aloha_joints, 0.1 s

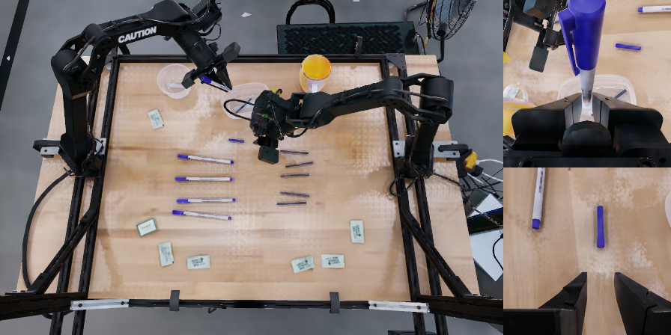R joints -11 108 62 -11 -4 -4, 81 -25 42, 5 54 -84, 99 -11 -1, 20. L joints 43 119 95 -56 45 -55, 194 59 133, -44 -57 -69, -20 81 -55, 8. Camera -309 -17 972, 31 1 -95, 1 -100 -1
[0.754, 2.069, 1.654, -0.982, 0.780, -0.966, 0.10, -0.197, 1.883, 1.077, -0.190, -0.071, -0.071, 0.25]

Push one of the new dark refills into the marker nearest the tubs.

[0.754, 2.069, 1.654, -0.982, 0.780, -0.966, 0.00, -0.208, 1.747, 0.858, -0.039, -0.089, -0.081, 0.26]
